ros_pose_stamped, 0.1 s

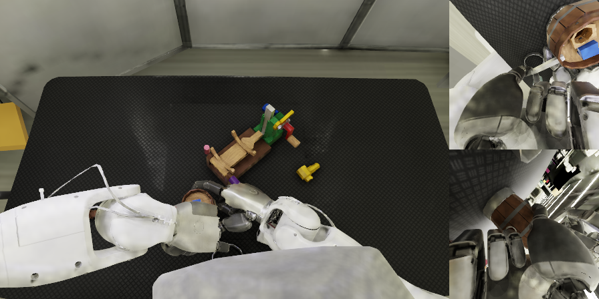R 353 107 57, -20 84 -50, -97 -23 0, 82, tips -53 -51 202, -51 -148 201, -18 -77 99, 1 -78 93, 19 -85 82. L 267 93 113, 1 -2 -100, 28 -96 2, 7, tips -41 90 191, -41 104 192, -21 74 101, -1 77 95, 18 83 84. Camera 176 52 786, 42 0 -91, 1 -100 0
right_pose: {position: {x: 0.3533, y: 0.1072, z: 0.0567}, orientation: {x: -0.680, y: 0.537, z: 0.393, w: 0.310}}
right_gripper: {position: 0.0823}
right_thumb: {thumb_x: -0.0534, thumb_y: -0.0511, thumb_z: 0.2017}
right_index: {index_x: -0.0508, index_y: -0.1477, index_z: 0.2010}
right_middle: {middle_x: -0.0185, middle_y: -0.0769, middle_z: 0.0992}
right_ring: {ring_x: 0.0013, ring_y: -0.0783, ring_z: 0.0932}
right_little: {little_x: 0.0191, little_y: -0.0848, little_z: 0.0820}
left_pose: {position: {x: 0.2668, y: 0.0926, z: 0.1127}, orientation: {x: 0.990, y: 0.141, z: 0.006, w: 0.008}}
left_gripper: {position: 0.0072}
left_thumb: {thumb_x: -0.0407, thumb_y: 0.0898, thumb_z: 0.1906}
left_index: {index_x: -0.0411, index_y: 0.1044, index_z: 0.1921}
left_middle: {middle_x: -0.0210, middle_y: 0.0742, middle_z: 0.1014}
left_ring: {ring_x: -0.0010, ring_y: 0.0768, ring_z: 0.0947}
left_little: {little_x: 0.0176, little_y: 0.0829, little_z: 0.0837}

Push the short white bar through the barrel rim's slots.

right_pose: {position: {x: 0.3533, y: 0.1072, z: 0.0566}, orientation: {x: -0.680, y: 0.536, z: 0.393, w: 0.309}}
right_gripper: {position: 0.0392}
right_thumb: {thumb_x: -0.0535, thumb_y: -0.0509, thumb_z: 0.2017}
left_pose: {position: {x: 0.2702, y: 0.0929, z: 0.1127}, orientation: {x: 0.990, y: 0.141, z: 0.005, w: 0.009}}
left_gripper: {position: 0.0000}
left_thumb: {thumb_x: -0.0408, thumb_y: 0.0896, thumb_z: 0.1907}
left_index: {index_x: -0.0414, index_y: 0.1053, index_z: 0.1926}
left_little: {little_x: 0.0175, little_y: 0.0831, little_z: 0.0835}
